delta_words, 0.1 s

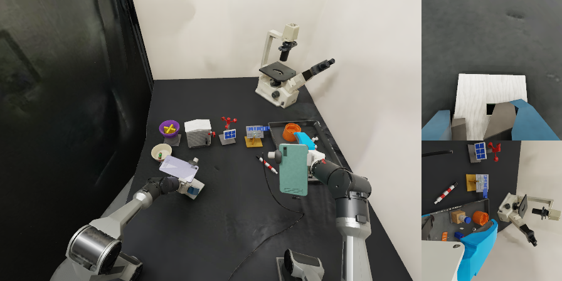R 313 587 460, 1 62 78, 2 -78 62, 113. L -87 841 461, 34 80 50, 85 -4 -53, 85. Camera 858, -1 75 66, 100 1 0

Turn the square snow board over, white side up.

R right 2 down 10 near 2 tipnear 1 open 1 L left 2 away 2 tipaway 1 cw 1 tipleft 1 open 21
